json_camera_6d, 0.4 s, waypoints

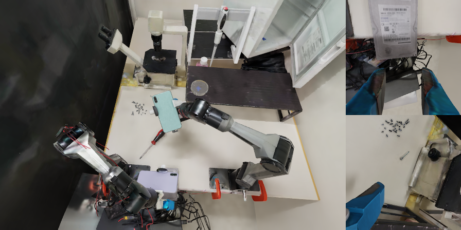R -2 -30 827, -35 -8 93, -29 -94 -19, 59. L -32 384 719, 23 45 86, 97 -3 -24, 65. Camera 899, 2 -46 -89
{"right": {"position": [-0.002, -0.030, 0.827], "rotation": [-0.890, 0.336, -0.309, -0.289, -0.939, -0.187], "gripper": 0.059}, "left": {"position": [-0.032, 0.384, 0.719], "rotation": [0.083, -0.893, 0.443, 0.970, -0.029, -0.240], "gripper": 0.065}}

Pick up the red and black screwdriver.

{"right": {"position": [-0.027, 0.023, 0.840], "rotation": [-0.816, 0.522, -0.248, -0.508, -0.853, -0.125], "gripper": 0.058}, "left": {"position": [-0.038, 0.402, 0.722], "rotation": [0.065, -0.888, 0.456, 0.977, -0.036, -0.210], "gripper": 0.064}}
